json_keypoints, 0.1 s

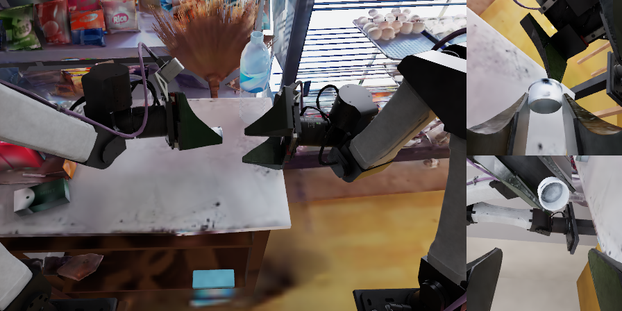R 274 -32 127, 7 100 2, 10 1 -99, 87. L 300 38 121, 24 -96 -15, -75 -28 60, 31. Camera -87 18 546, 62 -3 -78, -3 -100 2
{"right": {"points": [265.7, -151.8, 124.9, 268.5, -32.7, 180.1, 279.4, -31.6, 73.7]}, "left": {"points": [271.6, 153.0, 139.7, 280.9, 30.7, 136.5, 319.1, 45.1, 105.8]}}

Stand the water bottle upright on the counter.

{"right": {"points": [260.5, -165.3, 120.1, 261.0, -44.3, 171.1, 290.9, -48.3, 68.8]}, "left": {"points": [287.4, 135.0, 154.3, 316.0, 20.7, 129.4, 326.3, 28.4, 114.1]}}
